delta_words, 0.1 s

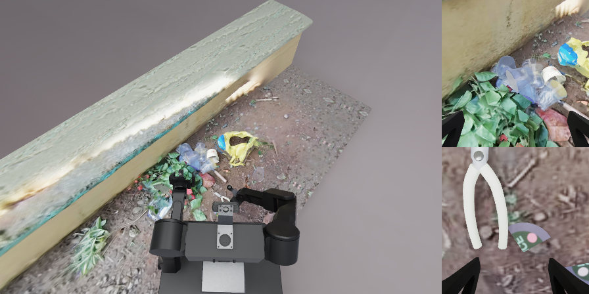R 134 1537 543, -20 97 11, 64 4 77, 65. L -193 1271 609, 1 38 92, 100 4 -3, 99. Camera 1596, 2 85 53, 100 -2 0

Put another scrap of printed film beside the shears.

R right 29 down 4 away 22 tipaway 3 ccw 5 tipleft 2 open 1
